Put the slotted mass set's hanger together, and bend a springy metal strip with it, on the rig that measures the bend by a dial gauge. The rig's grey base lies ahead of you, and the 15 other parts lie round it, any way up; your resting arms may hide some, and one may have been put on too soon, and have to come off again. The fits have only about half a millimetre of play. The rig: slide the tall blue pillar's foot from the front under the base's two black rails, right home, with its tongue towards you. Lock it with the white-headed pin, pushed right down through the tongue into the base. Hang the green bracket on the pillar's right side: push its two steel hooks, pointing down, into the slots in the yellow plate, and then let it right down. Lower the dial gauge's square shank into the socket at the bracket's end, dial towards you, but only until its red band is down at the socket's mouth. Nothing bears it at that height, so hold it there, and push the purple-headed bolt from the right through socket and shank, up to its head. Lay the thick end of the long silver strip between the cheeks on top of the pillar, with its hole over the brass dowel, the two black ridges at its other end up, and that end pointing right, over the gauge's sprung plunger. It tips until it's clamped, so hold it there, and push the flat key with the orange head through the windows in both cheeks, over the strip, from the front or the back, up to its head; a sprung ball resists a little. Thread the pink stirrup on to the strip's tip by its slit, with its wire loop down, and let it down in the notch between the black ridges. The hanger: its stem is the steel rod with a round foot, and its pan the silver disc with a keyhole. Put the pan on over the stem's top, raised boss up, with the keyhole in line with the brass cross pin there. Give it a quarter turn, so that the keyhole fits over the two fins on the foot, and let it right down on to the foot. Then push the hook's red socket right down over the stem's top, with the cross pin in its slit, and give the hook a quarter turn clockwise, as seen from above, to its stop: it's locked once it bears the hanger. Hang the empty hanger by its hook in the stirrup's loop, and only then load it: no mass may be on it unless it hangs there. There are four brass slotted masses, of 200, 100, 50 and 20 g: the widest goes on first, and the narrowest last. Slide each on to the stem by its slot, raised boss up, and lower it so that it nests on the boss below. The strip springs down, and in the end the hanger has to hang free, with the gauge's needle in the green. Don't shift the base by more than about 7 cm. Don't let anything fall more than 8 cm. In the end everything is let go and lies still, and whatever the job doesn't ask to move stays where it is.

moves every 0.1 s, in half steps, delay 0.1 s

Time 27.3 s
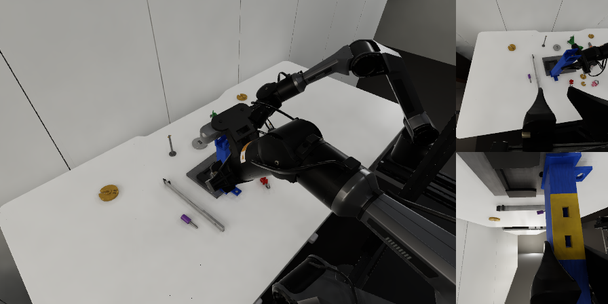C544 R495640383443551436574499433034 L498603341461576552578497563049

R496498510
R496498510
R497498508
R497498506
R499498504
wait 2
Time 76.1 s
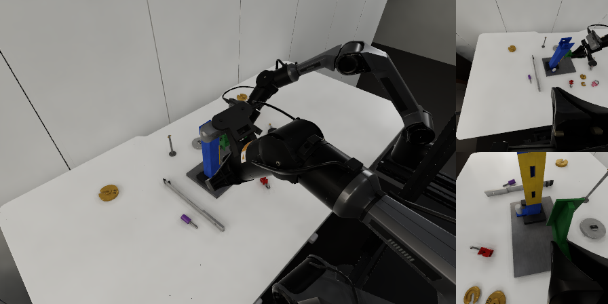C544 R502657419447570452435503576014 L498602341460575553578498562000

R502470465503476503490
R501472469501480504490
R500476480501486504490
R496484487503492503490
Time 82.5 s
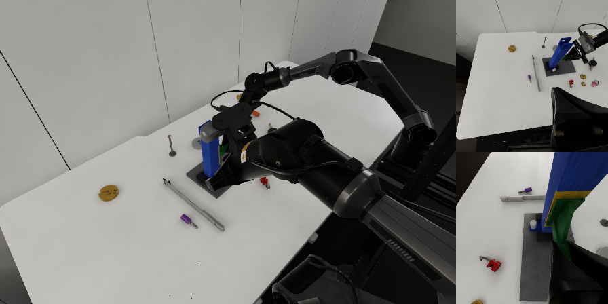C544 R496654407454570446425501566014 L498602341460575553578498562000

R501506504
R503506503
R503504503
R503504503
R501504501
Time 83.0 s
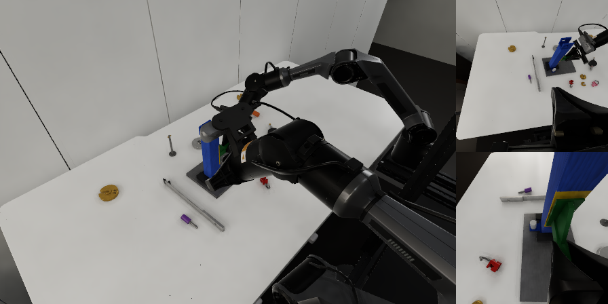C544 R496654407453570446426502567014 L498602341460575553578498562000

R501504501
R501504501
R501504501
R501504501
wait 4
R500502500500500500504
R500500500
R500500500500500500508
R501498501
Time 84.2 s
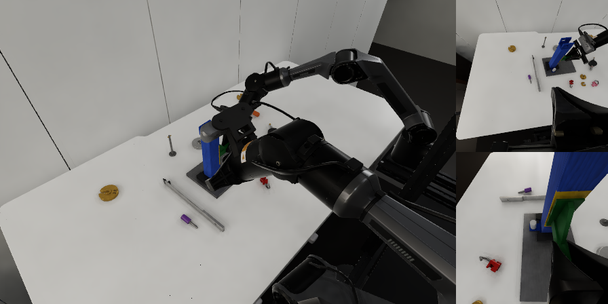C544 R496654407453570446426502567014 L498602341460575553578498562000

R501498501500500500514
R501496501
R501490499499500501496
R500480497496498501490
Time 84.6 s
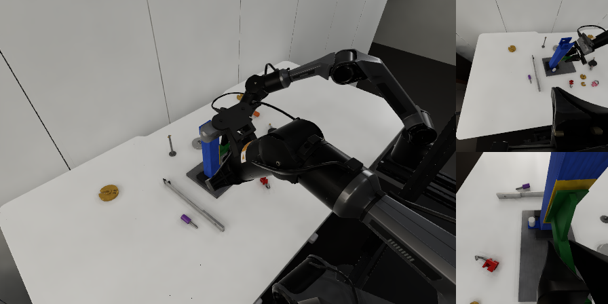C544 R497657408453572449427501568022 L498602341460575553578498562000

R499474496494498503500
R499470496496498504500
R497470494496496504506
R499470493496496504506
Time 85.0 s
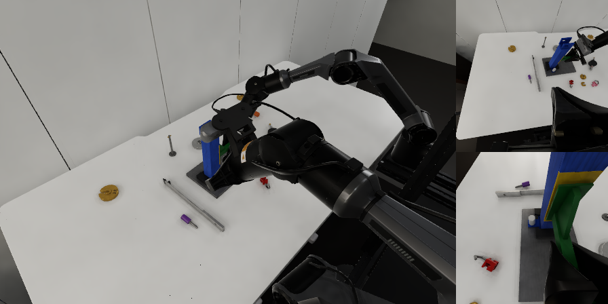C544 R497657408453572449427501568020 L498602341460575553578498562000

R506458500496496504500
R514448509496496504500
R520442515496496504500
R521440519496496504500
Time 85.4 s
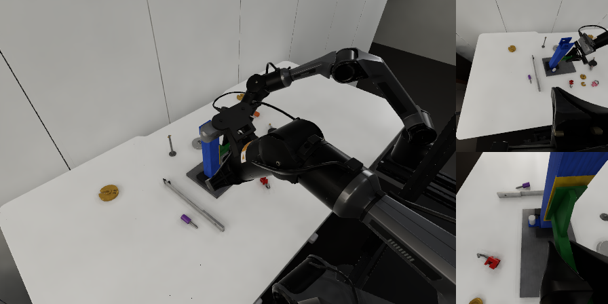C544 R498654410453572449427501569023 L498602341460575553578498562000

R515452510496496504500
R510464502497494503500
R506472494497494503500
R503474494497494503500
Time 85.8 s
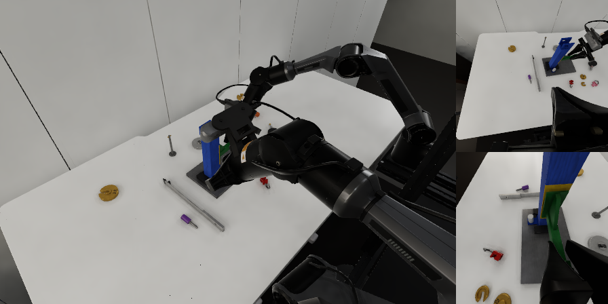C544 R500652412453571448428502569023 L498602341460575553578498562000

R502474493499496504500
R502474493499496504500
R500476494
R500484497
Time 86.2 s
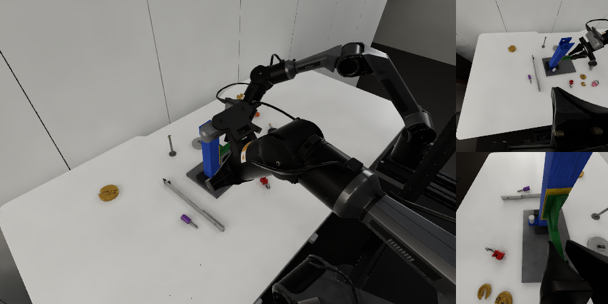C544 R500649412453571448427502568023 L498602341460575553578498562000

R500492497
R499496499
R497496500
R497496500
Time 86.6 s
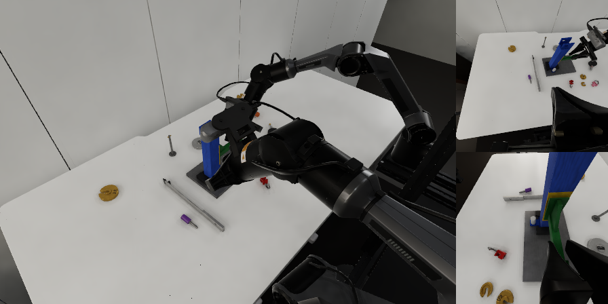C544 R501649412453571447426502567023 L498602341460575553578498562000

R497498500
hold
R510484513 L490520507497496497514
R519468526 L480542514493494493508
R536460532499508499500 L469564519489492488513
R549464531500514497500 L461580520485490484509
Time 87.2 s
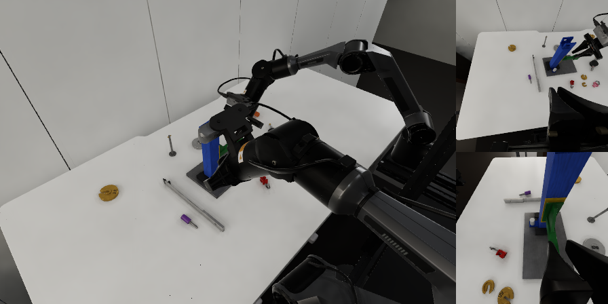C544 R502643414451570447427501568023 L495606342461577550577498564012

R555470528499518496500 L461582520485490484505
R552476522499524496500 L461582523485490484512
R551478518497528497500 L461582523485490484512
R551480515497532497500 L459584523485488484506
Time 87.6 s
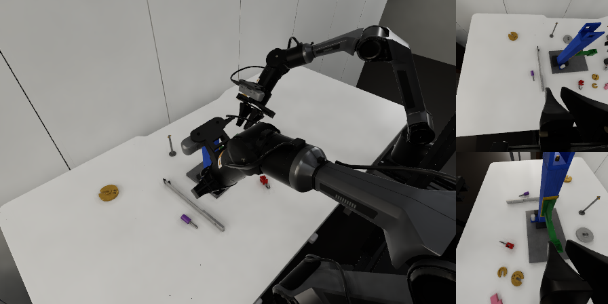C544 R512637418447570452434502575023 L489620346466585540573497568029

R552484517497534497500 L460584522485488484500
R552484517497534497500 L459578523486488486500
R553486518499534496500 L456576523486488486500
R553486518499534496500 L457578522488488487500
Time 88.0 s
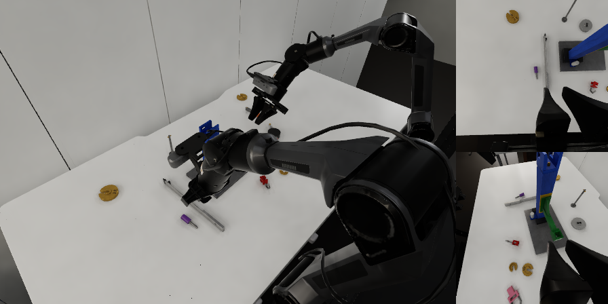C544 R521633420440570461448503586023 L483634349473592529569497573029

R555486517499534496500 L459578520488488487500
R555486517496534496500 L460580519486490486500
R556486518496534496500 L460580519485490487500
R559484518496536496500 L460582519485490487500
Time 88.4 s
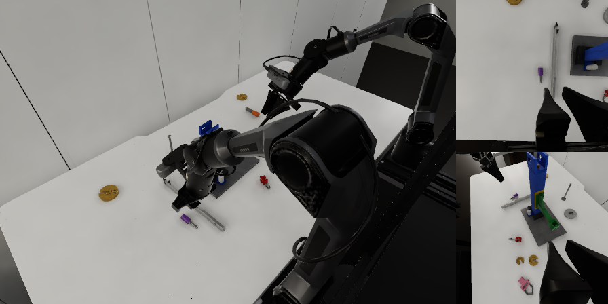C544 R530628421435570471464505593023 L476647353480596519564498577029

R555486517499534496500 L466574516486490488500
R562484518499536496500 L472566511489492491500
R572482520497540494500 L476560509493494493500
R555492517497530494500 L484542504496496496500
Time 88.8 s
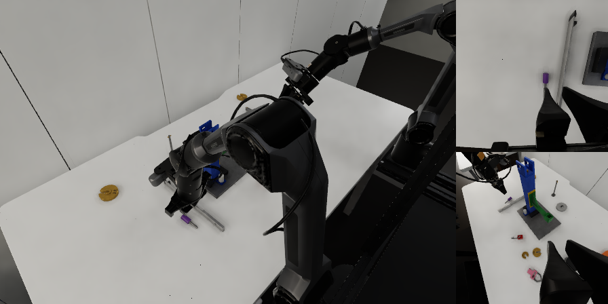C544 R540623423431570482482507598023 L472658355485598512561499579029

R556490518500532494500 L491534503
R566486520500536494500 L496530501
R553492518499530496500 L497524500
R558490519499532496500 L499516499
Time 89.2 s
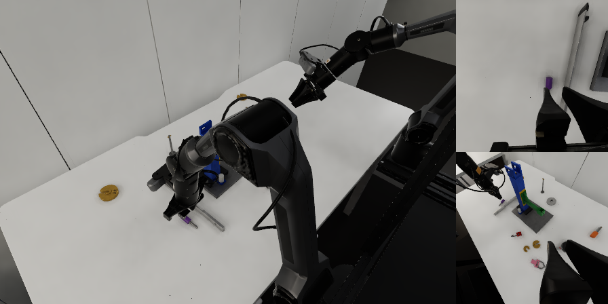C544 R550619425430571493500509600023 L470662356485598511560500580029

R565486521497536494500 L500510497
R577478523497544494500 L501508496
R580478523499544493500 L501508496
R584480521497544491500 L501508496
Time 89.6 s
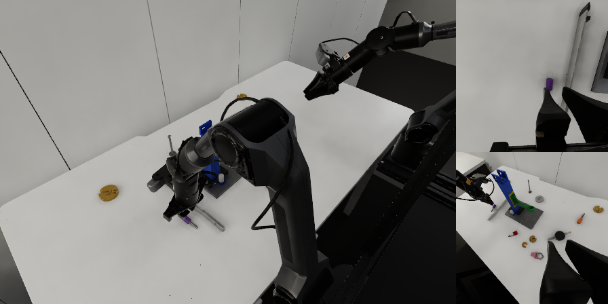C544 R561614427430571508520510597023 L470663356485598512560500580029

R584482521496544493500 L501506496
R559492518497532494500 L503504497
R552494517497530494500 L503502497
R549494516500528494500
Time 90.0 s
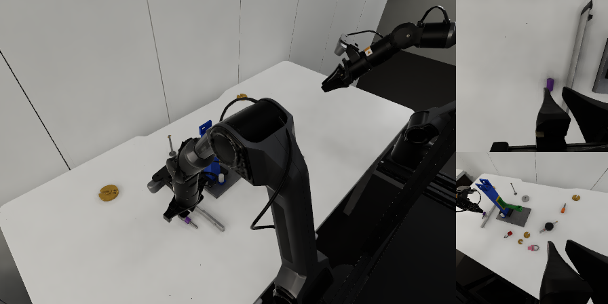C544 R571609429434573520539511591023 L470663356486598511560500580029

R551492515500528494500
R538496513500520494500
R532498511499516496500
R527498510500514497500
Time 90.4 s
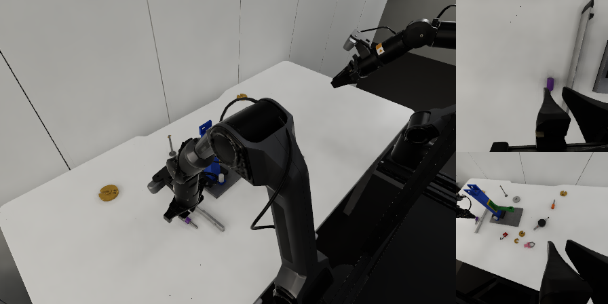C544 R578607431438574527551511586023 L470664356486598511560500580029

R524496510500514497500
R520496512501512496500
R520496512501512496500
R517492512503510497500
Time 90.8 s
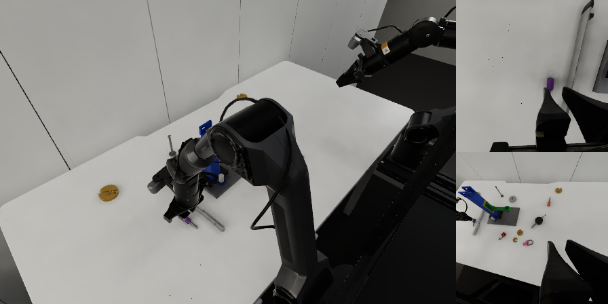C544 R582607431441575530556511582023 L470664356486598511560500580029

R515490513503510500500
R511490512503508500500
R507492510503506500500
R503494509
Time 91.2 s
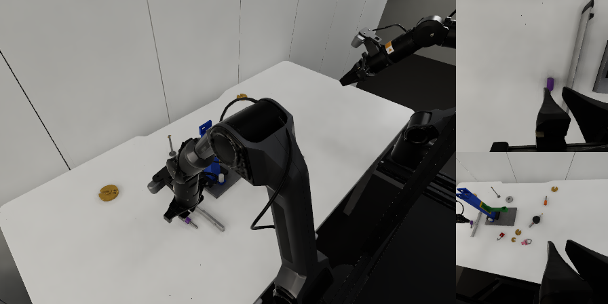C544 R584606432443575532559512580023 L470664356486598511560500580029

R501494510
R498494510
R498494510
R498494510
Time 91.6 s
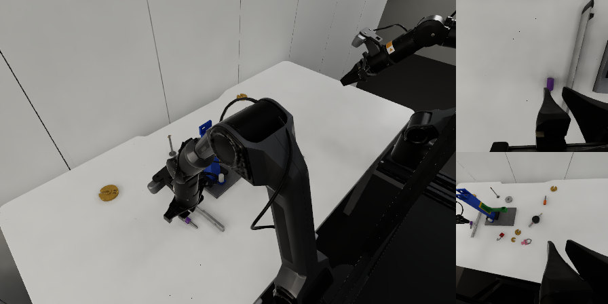C544 R584606432443575532560512579023 L470664356486598511560500580029

R498496507
R497498506
R499498504
hold
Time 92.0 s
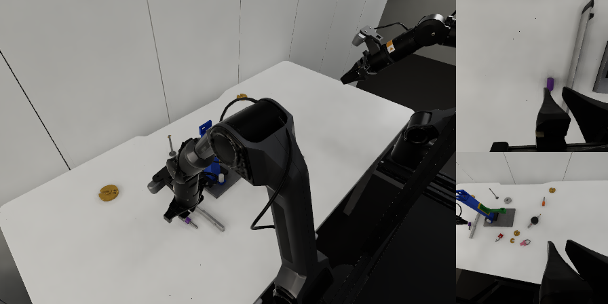C544 R585605433443575534561511579023 L470664356486598511560500580029

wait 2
L497516503500498500500
L496528504
L494532506500496500500
L491528505
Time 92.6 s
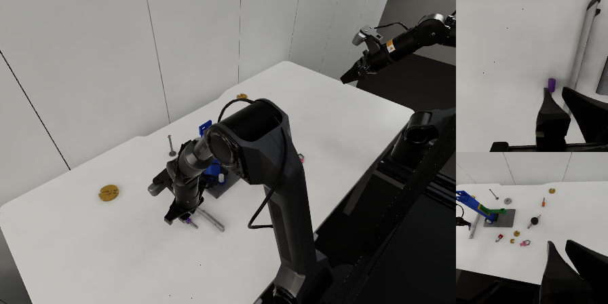C544 R585605433443575534561511579023 L470667356486599510559500581029

L491516505
L491512505
L491510508
L491512508
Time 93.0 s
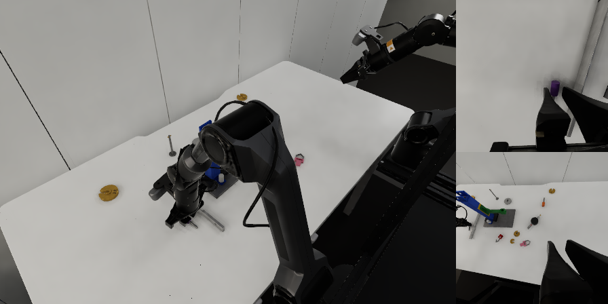C544 R584605433443575534561511579023 L470670356487599510558500582029

L491510508
L490508507
L490506507
L490502510501500501496
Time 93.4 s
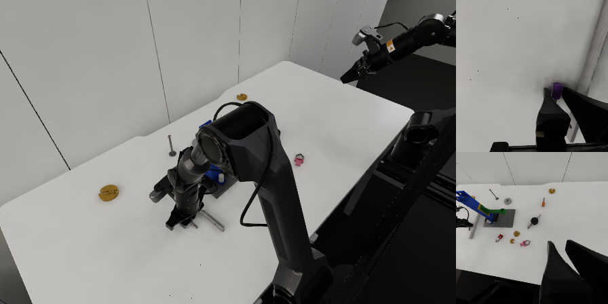C544 R585605433443575534561511579023 L470673356487599510558500582029

L491500508
L493498507501500501493
L494498506501500501495
L494498506501500501494
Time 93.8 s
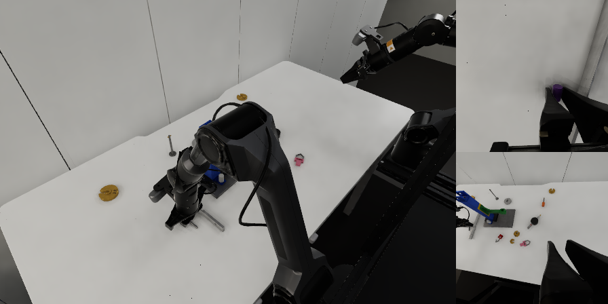C544 R585605433443575534561511579023 L470673356487599510558500582021

L496498504501500501495
L496500504501500501493
L497500503501500501495
L497498503501500501495
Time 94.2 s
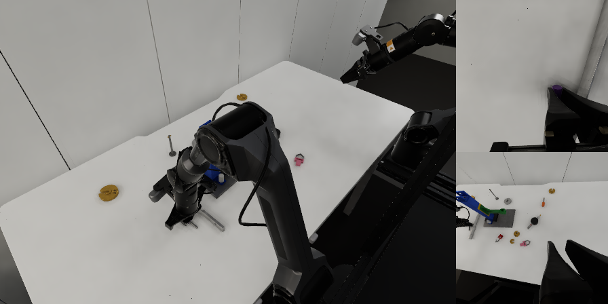C544 R585605433443575534561511579023 L469673356486599510558500582015

L499498501500500500495
L499500501500500500486
L499500501500500500486
L500500500500500500487
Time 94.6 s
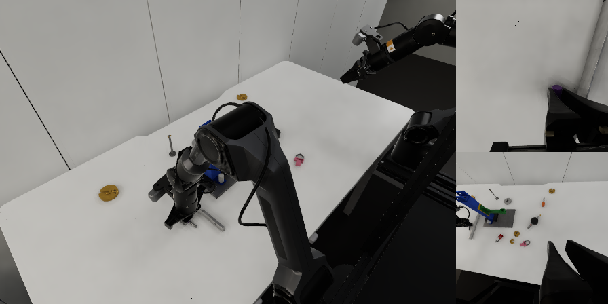C544 R585605433443575534561511579023 L469673357486598511558500582014

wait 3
L501478499
L503456497
L531432486499508499490
L558418477499516499490
L580432473497524497490
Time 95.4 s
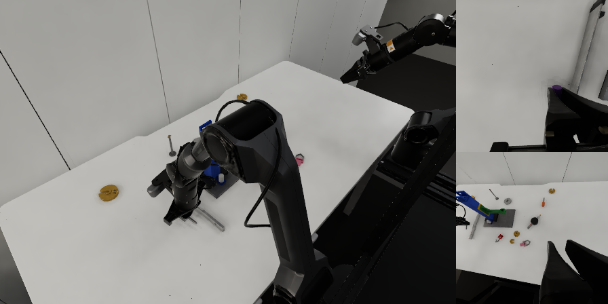C544 R585605433443575534561511579024 L471664356485598512559499581015

L592450478497530497490
L585466485497528497490
L583474500499532499490
L586478512499536499490
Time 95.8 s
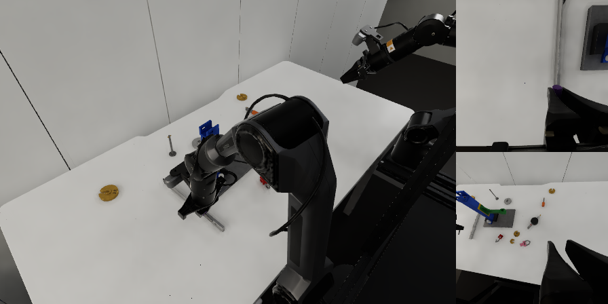C544 R585605433443575534561511579024 L484657354487598513572500570015

L566486511499528499490
L566488517497530497490
L572490525497536497490
L558490519499530499490
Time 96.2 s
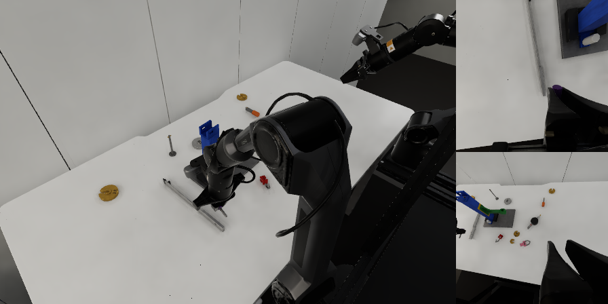C544 R585605433443575534561511579024 L495655357490598515583500556015

L559490524499530499490
L566488531499534499490
L553490524499528499490
L556488527500530500490
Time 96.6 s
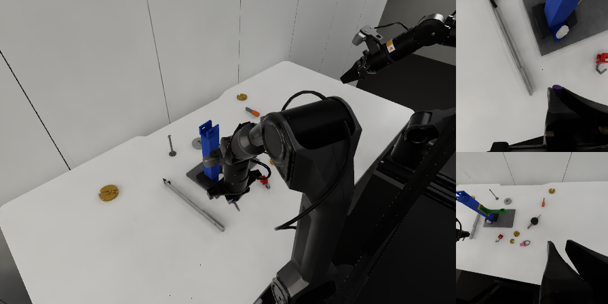C544 R585605433443575534561511579024 L505654362493598516592500540015

L566488531501534499490
L555490525500528497490
L557492528499532499490
L566492531499536499490
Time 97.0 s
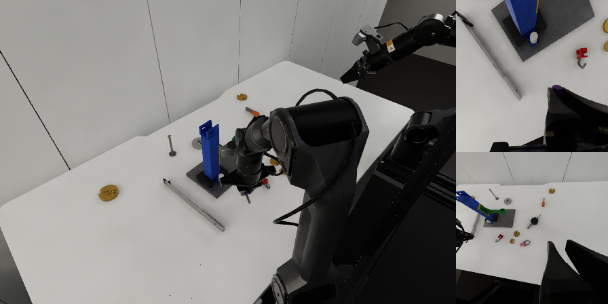C544 R585605433443575534561511579024 L513653367495598518597500525015

L555496522496528499490
L558498522496530499490
L566500528496534499490
L556500524496528499490
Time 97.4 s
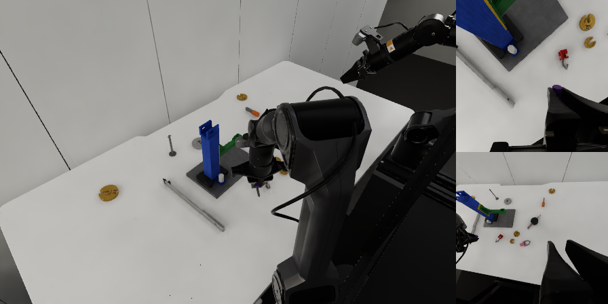C544 R585605433443575534561511579024 L522652372498598519600500507015

L559506527496528499490
L563514531497528497490
L564518532499528499490
L566528534499526499490
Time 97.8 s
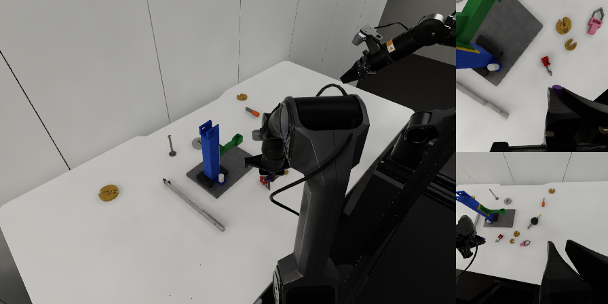C544 R585605433443575534561511579024 L531654378501598518600500491015

L566536537499524499490
L564540541500522500490
L560542539501520499490
L553540535501516499490
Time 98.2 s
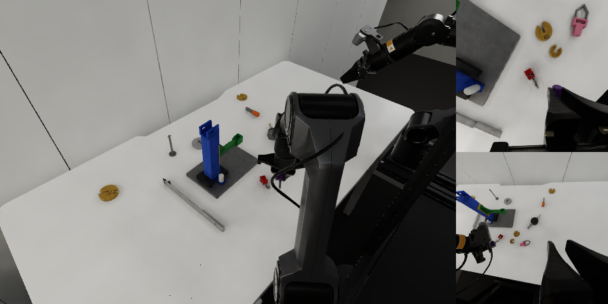C544 R585605433443575534561511579024 L541660384504599517598500480015

L543536531501514499490
L532526522501510499490
L521524513501506499490
L515524507
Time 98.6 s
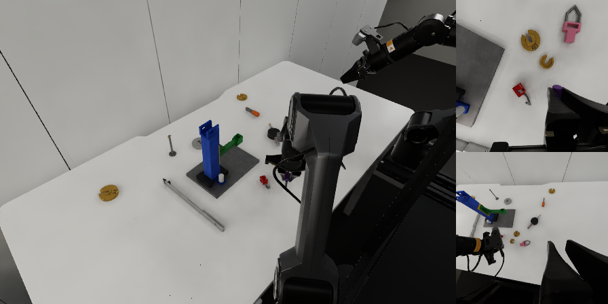C544 R585605433443575534561511579024 L546666388504598517597500474015

L511524506
L510518504
L508514503
L508514503
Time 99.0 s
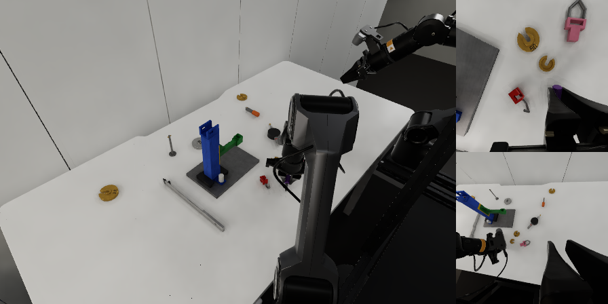C544 R585605433443575534561511579024 L546670388504599517596500474015

L507512502
L506512500
L506514500
L506510500500502500504
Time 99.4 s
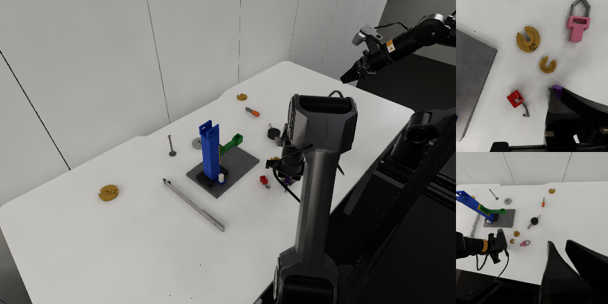C544 R585605433443575534561511579024 L547672388505598517596500474015

L506506497
L506500497500502500507
L504500499
L504500499500502500514
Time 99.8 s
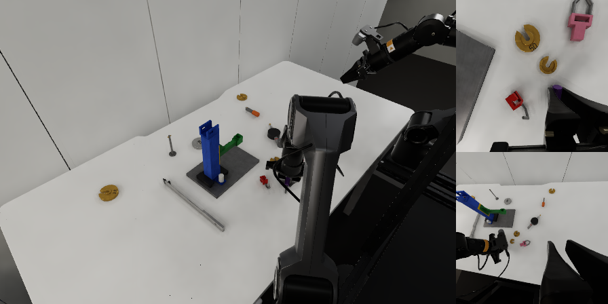C544 R585605433443575534561511579024 L547673388505598517596500474015

L504498499
L504498499500502500496
L503498497500502500489
hold
